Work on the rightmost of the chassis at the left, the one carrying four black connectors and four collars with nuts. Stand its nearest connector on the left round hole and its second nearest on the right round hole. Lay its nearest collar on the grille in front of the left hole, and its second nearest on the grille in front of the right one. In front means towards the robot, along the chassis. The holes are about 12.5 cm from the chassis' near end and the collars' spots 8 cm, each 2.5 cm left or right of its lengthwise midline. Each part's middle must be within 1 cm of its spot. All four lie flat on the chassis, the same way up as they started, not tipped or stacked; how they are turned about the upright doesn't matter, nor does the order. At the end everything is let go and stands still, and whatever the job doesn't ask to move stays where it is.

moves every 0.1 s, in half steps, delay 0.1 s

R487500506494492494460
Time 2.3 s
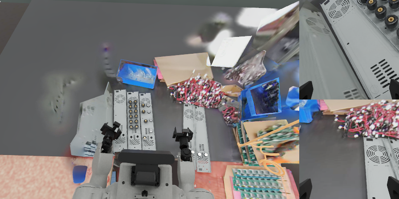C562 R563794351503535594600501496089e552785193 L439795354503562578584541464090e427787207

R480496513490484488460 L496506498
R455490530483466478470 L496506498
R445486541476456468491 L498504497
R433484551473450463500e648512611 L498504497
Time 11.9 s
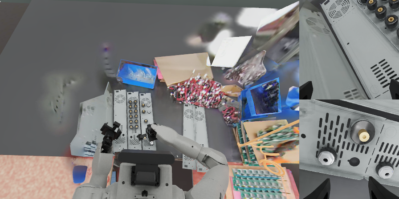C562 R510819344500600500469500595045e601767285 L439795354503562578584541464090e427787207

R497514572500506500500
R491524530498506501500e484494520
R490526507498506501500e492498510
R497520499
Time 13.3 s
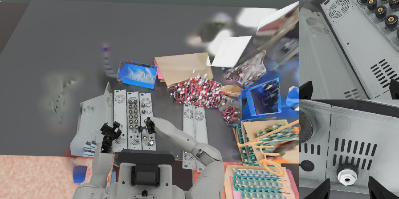C562 R509828356500600500475500597045e595767290 L439795354503562578584541464090e427787207

R498516497
R499510498
R499506498
R499504498
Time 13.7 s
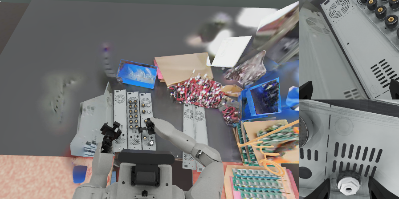C562 R509831356500600500475500597045e594768289 L439795354503562578584541464090e427787207

R499502498500500500473
R499502498500500500473
R497502499500500500486
R499500498500500500490
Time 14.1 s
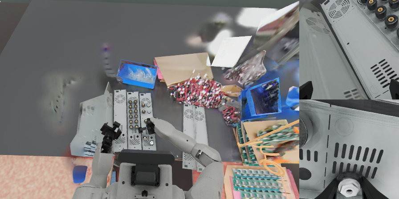C562 R509832356500600500475500597028e594769289 L439795354503562578584541464090e427787207

R499500498500500500490
R500500500500500500490
R498482501
R500464500
R500454500
R503448508
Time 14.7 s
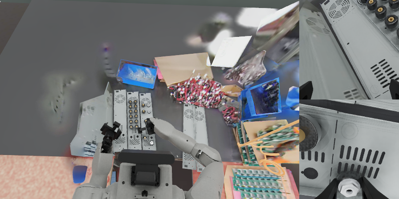C562 R508829354500600498474501597028e594768290 L439795354503562578584541464090e427787207

R508466509
R509486506
R507496503
R507498503
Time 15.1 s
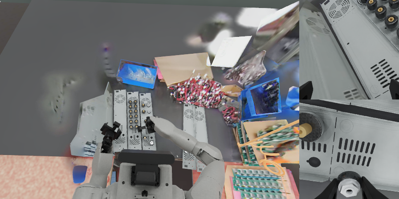C562 R508823355500600500474500597028e596766292 L439795354503562578584541464090e427787207

R507498503
R506498501
R504500502
hold
hold
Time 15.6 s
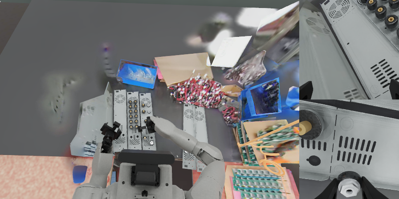C562 R509824355500600499474501597028e596766291 L439795354503562578584541464090e427787207

hold
R491492479500496500490
R481486457500492500490
R465486418500492500490
R453494389500492500490
R455516391498490501490
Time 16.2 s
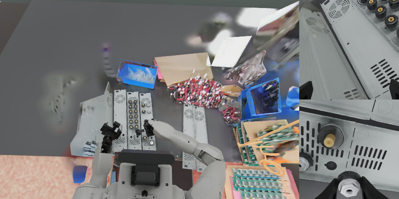C562 R504820346501600501471499596028e597766290 L439795354503562578584541464090e427787207

R462538403497490502490
R481548446
R490546478
R497534495
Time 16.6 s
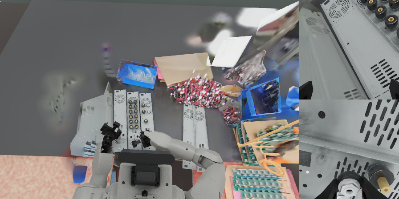C562 R499827330500600499466501594028e597770285 L439795354503562578584541464090e427787207

R497524499
R496512498
R495506496
R496504498
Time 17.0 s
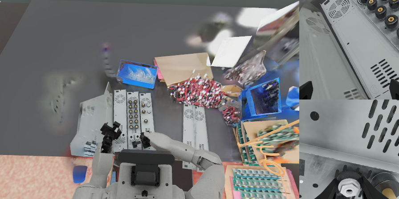C562 R499831330501600500467500594028e596771283 L439795354503562578584541464090e427787207

R494502499
R496502498
hold
hold
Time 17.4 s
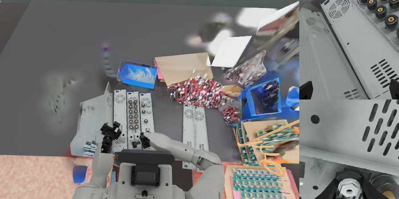C562 R499831330500600500466500594028e596772283 L439795354503562578584541464090e427787207

hold
hold
R500500500500500500514
R500500500500500500509
R500500500500500500505
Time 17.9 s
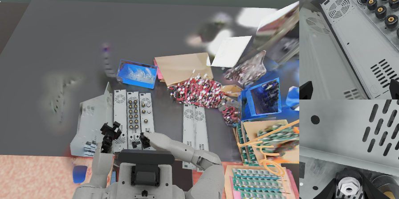C562 R498831330500600500466500594034e596772283 L439795354503562578584541464090e427787207

hold
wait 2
R500476500
R500454500
R502438539502500499514
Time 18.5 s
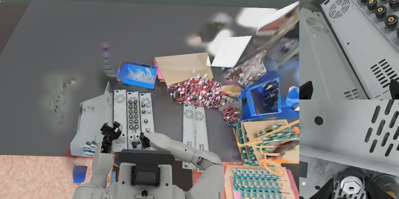C562 R498829329500600499466501594037e596771284 L439795354503562578584541464090e427787207

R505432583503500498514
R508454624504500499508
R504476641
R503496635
